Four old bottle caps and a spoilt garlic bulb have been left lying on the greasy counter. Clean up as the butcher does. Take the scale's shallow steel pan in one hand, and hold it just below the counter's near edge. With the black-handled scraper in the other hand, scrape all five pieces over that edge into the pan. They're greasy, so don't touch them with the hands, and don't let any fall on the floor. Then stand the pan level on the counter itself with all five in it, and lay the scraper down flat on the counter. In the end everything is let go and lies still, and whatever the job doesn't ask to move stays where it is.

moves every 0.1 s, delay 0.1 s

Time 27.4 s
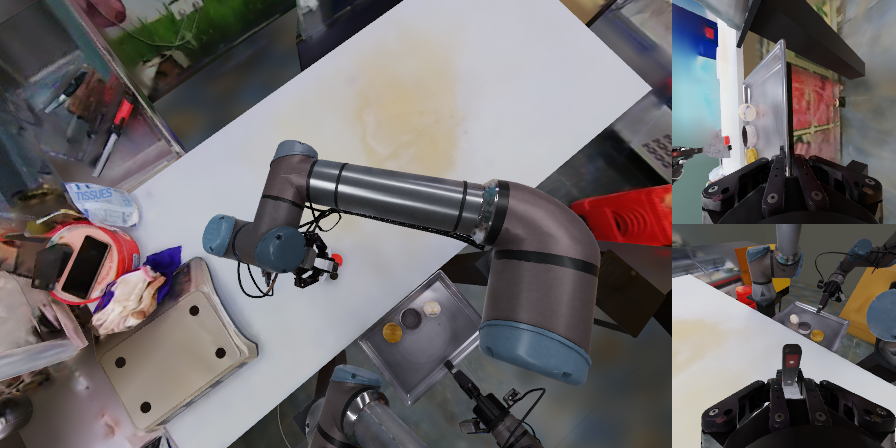C581 R501689250561577483475499403026 L583731179449559562537580454007

R585499477500503500490
R585499476500504500490
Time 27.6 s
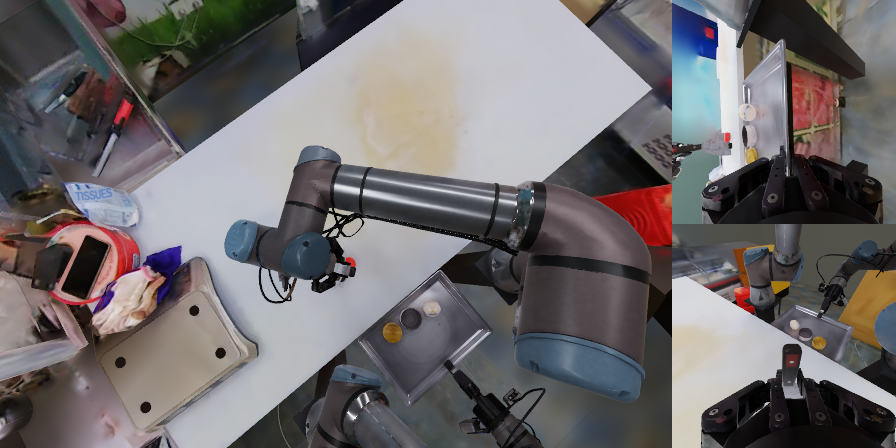C581 R511689247561577483475499403026 L583731179449559562537580454007

R585499476500504500490
R585499475500504500490
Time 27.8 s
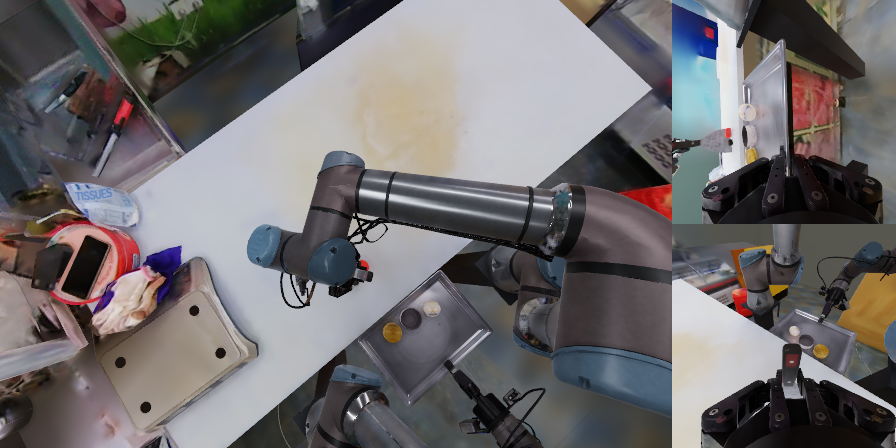C581 R521689244561577482473499404026 L583731179449559562537580454007

R584500474500504500490
R584500473500505500490
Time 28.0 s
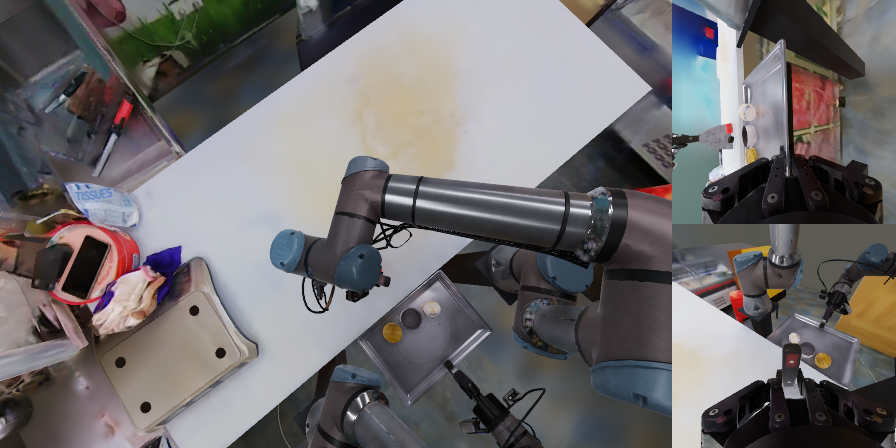C581 R532689241561577481472499404026 L583731179449559562537580454007

R584500473500505501490
R583500472500505501490
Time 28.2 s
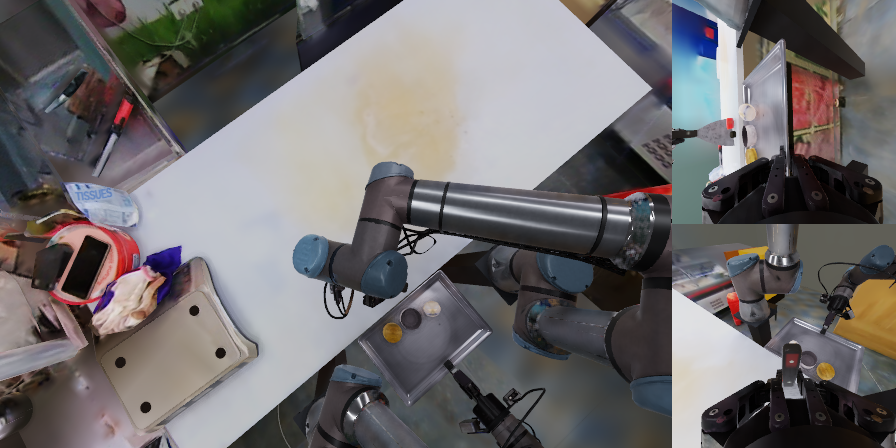C581 R542689238561577480470499405026 L583731179449559562537580454007

R583500471500506501490
R582500470500506500490
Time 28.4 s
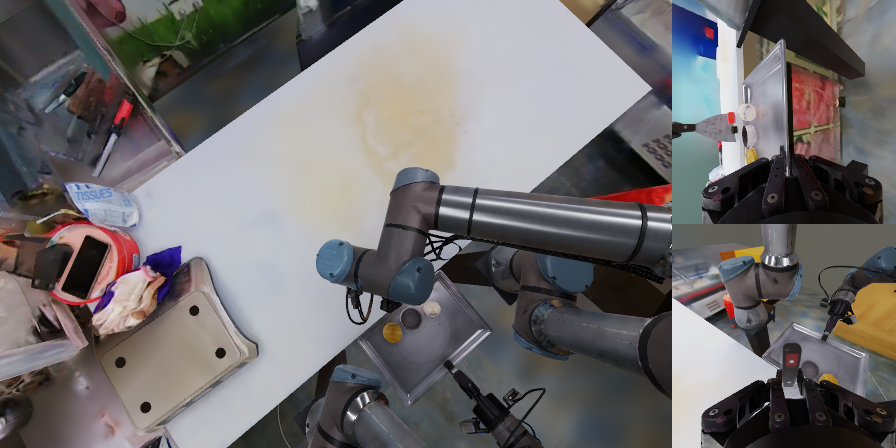C581 R552689235560577479468499405026 L583731179449559562537580454007

R582501469500506500490
R581500469500506500490
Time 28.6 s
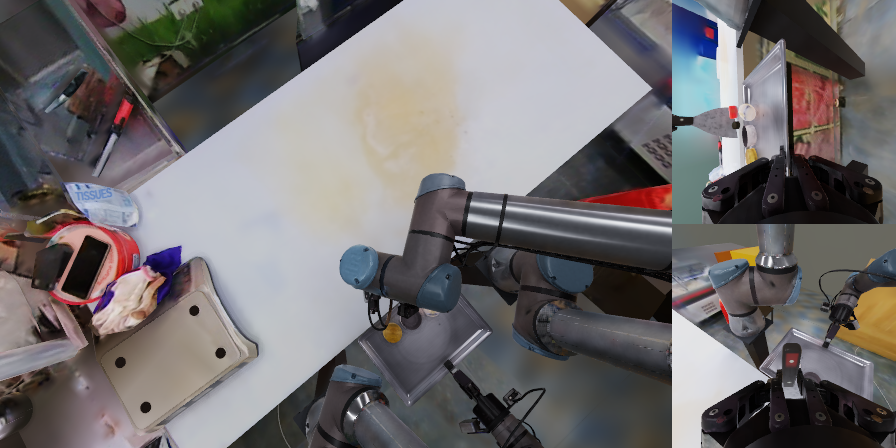C581 R562689231559577477465499406026 L583731179449559562537580454007

R580500469500506500490
R559476478500505500490
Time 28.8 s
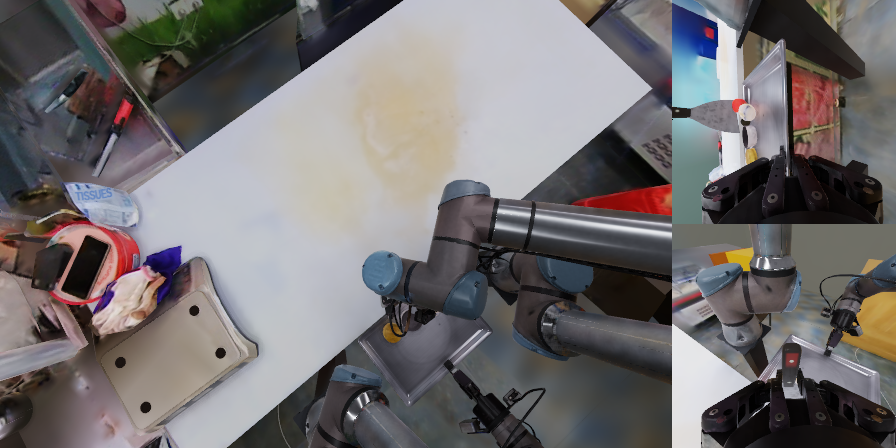C581 R571689227559577476463499407026 L583731179449559562537580454007

R539452487500503500490
R509441507502506503490
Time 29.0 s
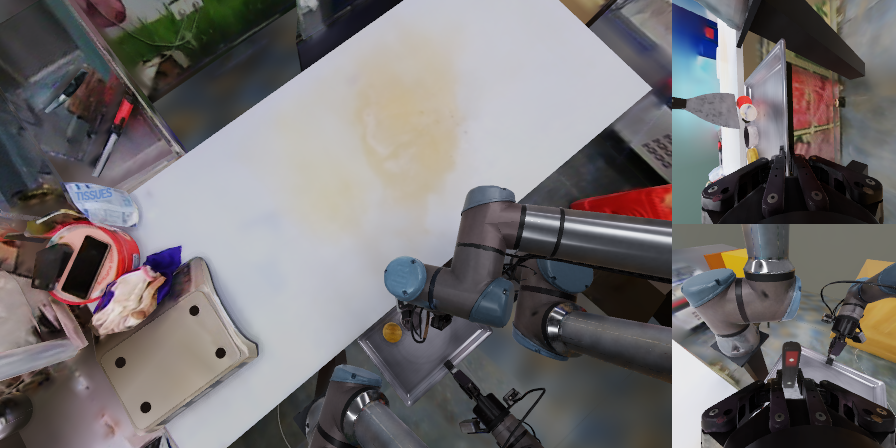C581 R579686225558577475462499408026 L583731179449559562537580454007

R487437525504509505490
R463453548506514508490
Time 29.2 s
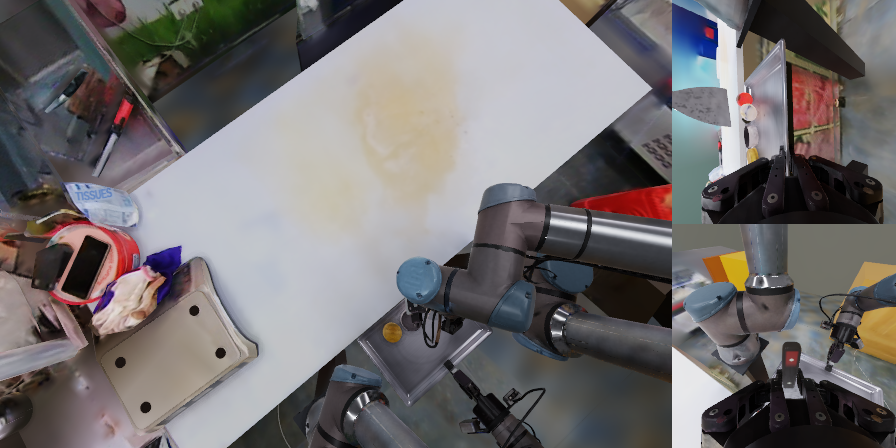C581 R579678225557578474460499409026 L583731179449559562537580454007

R447470565508518511490
R436485577510522513490
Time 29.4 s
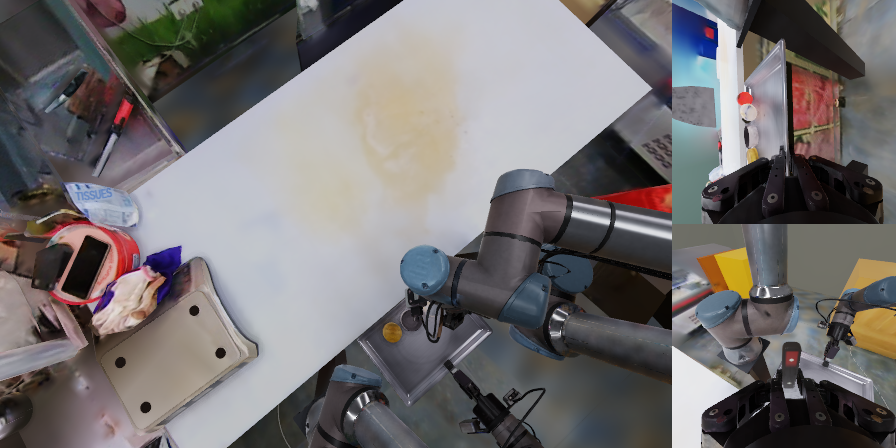C581 R574673231553580473454500411026 L583731179449559562537580454007

R428495584511524514490
R424501588511525514490
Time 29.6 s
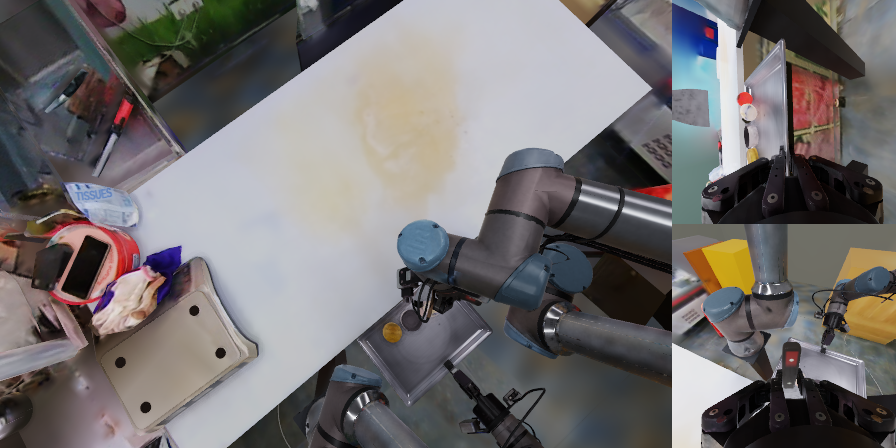C581 R566672241545584471446501416026 L583731179449559562537580454007

R422504589511525514490
R426505583510523513490
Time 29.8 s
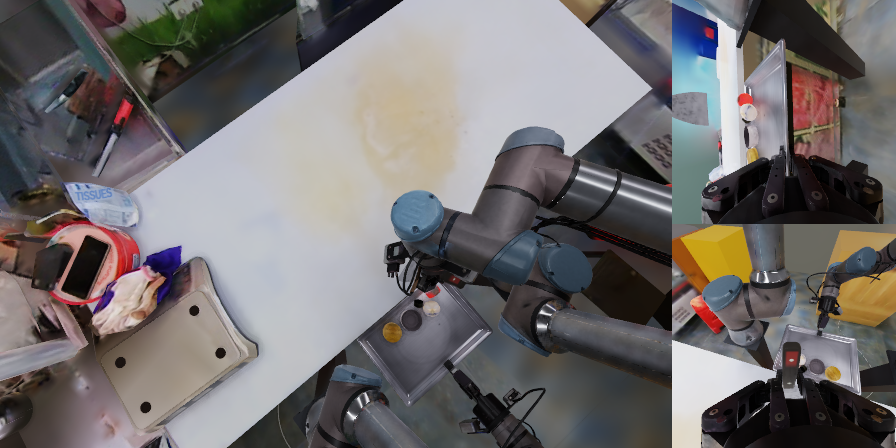C581 R557672251537588471438501422026 L583731179449559562537580454007

R431505576510522513490
R445504560508517510490
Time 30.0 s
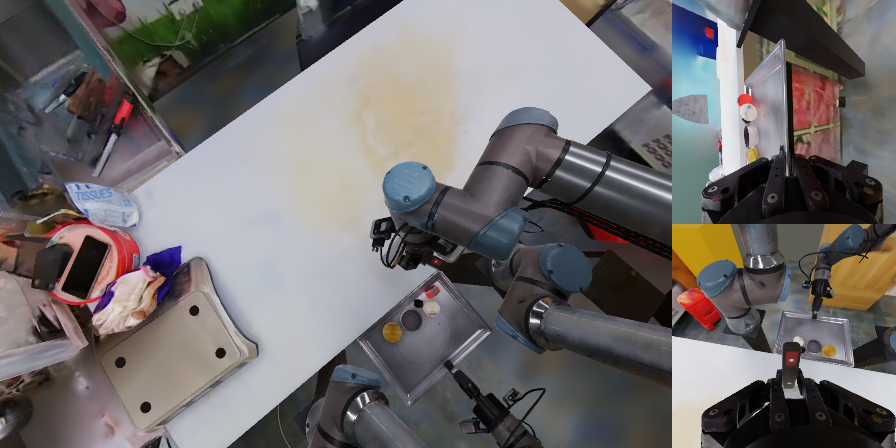C581 R548673261530591472430501428026 L583731179449559562537580454007

R458503546506513508490
R472502530504509505490
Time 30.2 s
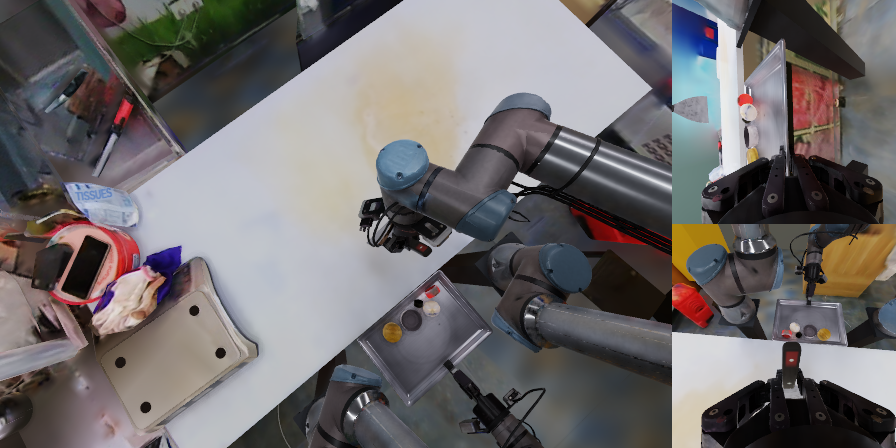C581 R542673268524593473425500433026 L583731179449559562537580454007

R483501518502505503490
R491500510501503502490
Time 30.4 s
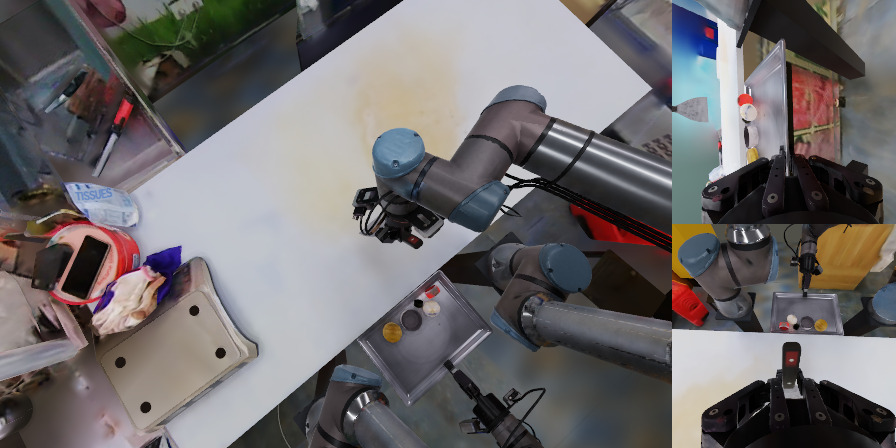C581 R539674271521594474423500436026 L583731179449559562537580454007

R495500505
R497499503
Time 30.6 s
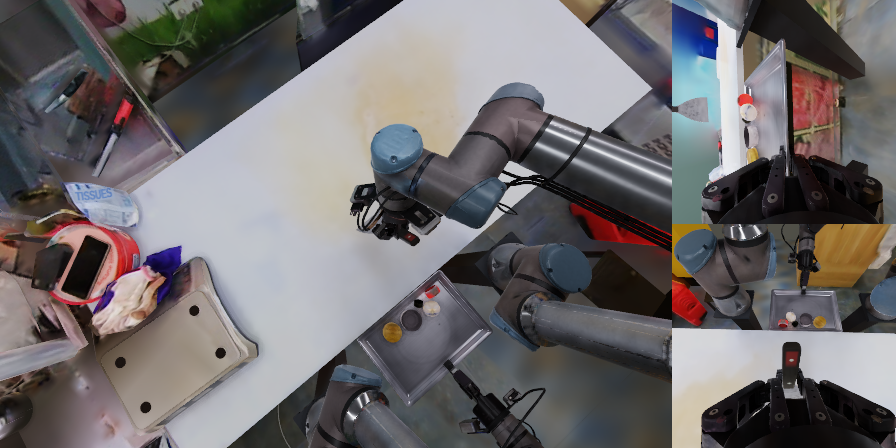C581 R538674272521594474423499436026 L583731179449559562537580454007

R498499502
hold
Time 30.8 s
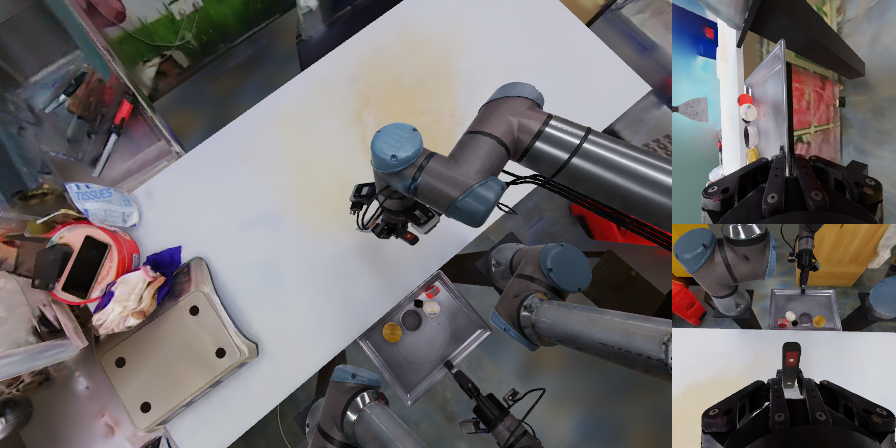C581 R538674272520594474423499437026 L583731179449559562537580454007

hold
hold
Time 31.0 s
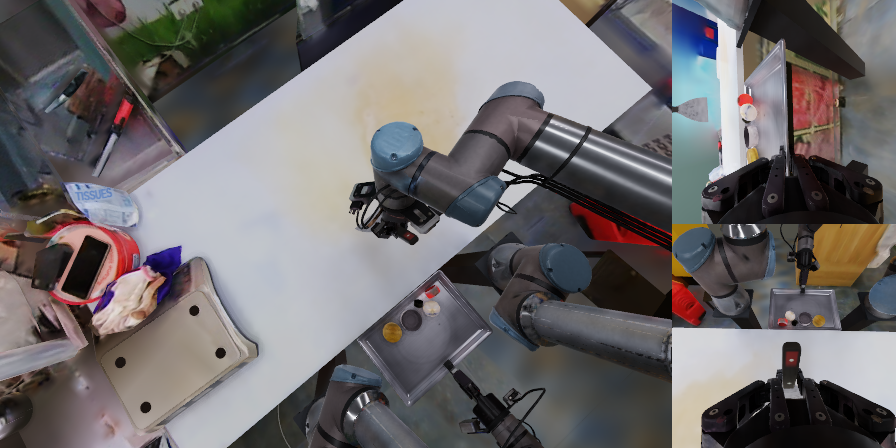C581 R537674272520594474422499437026 L583731179449559562537580454007

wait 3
R503508507504501502490 L502496496
R505515515509502505490 L504492492500500499493
R509529530518505510490 L505478490
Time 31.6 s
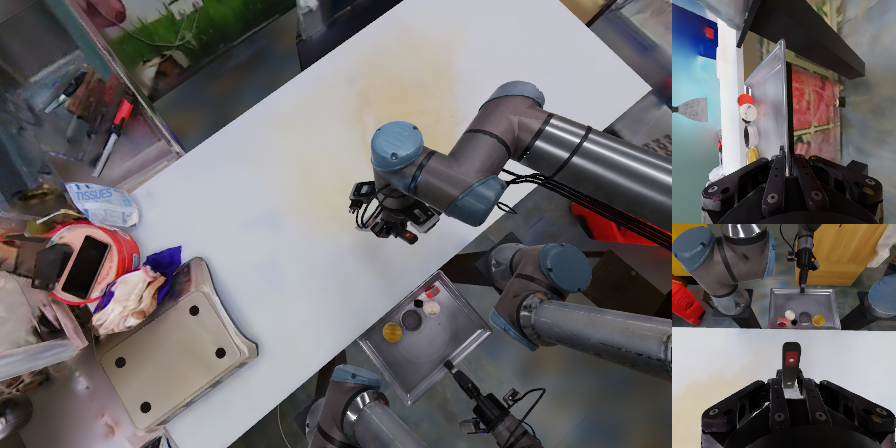C581 R537674273519595475422499437026 L583731179449559563537581454007

R512541544525507515490 L506465489
R515552557532509519490 L502449495
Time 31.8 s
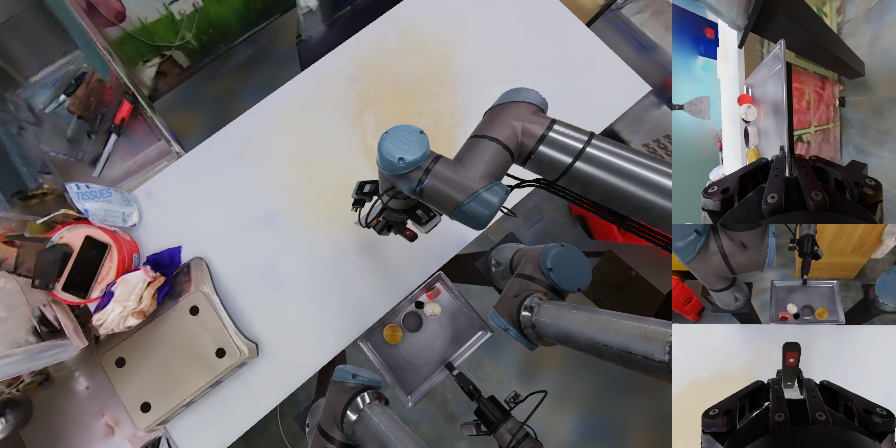C581 R538678277514597482421500439026 L584728178449559563537580454007

R518559565537511522490 L498437501
R519560568538512522490 L481447522
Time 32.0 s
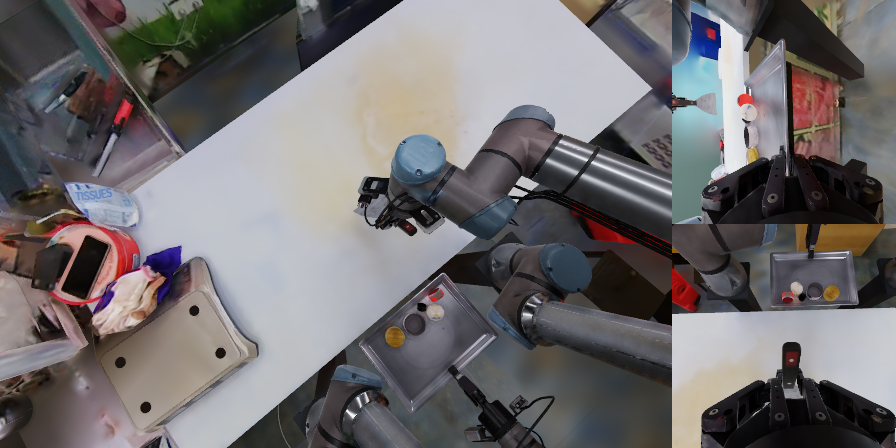C581 R540685285505600495419502442026 L584722177450560563537580454007

R519559567538512522490 L466460542
R519554562535511521490 L448476556
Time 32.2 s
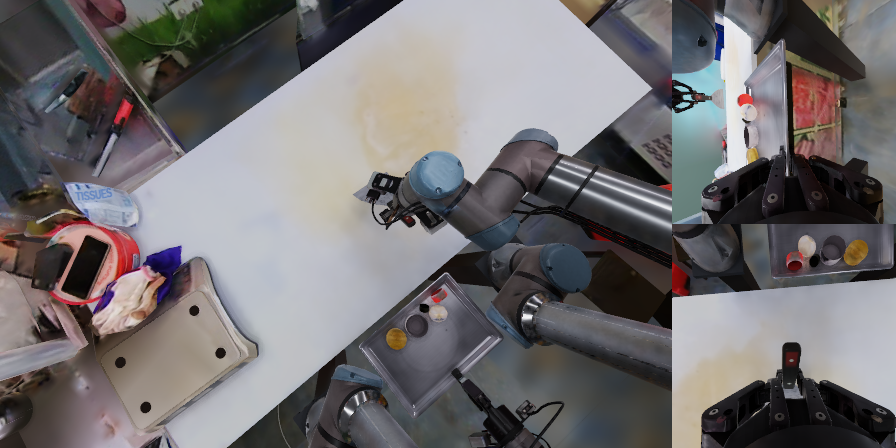C581 R542693293496599512416503447026 L582715180450560562538580454007

R518550558533510520490 L435487564501501500493
R518547552530509518490 L425494563
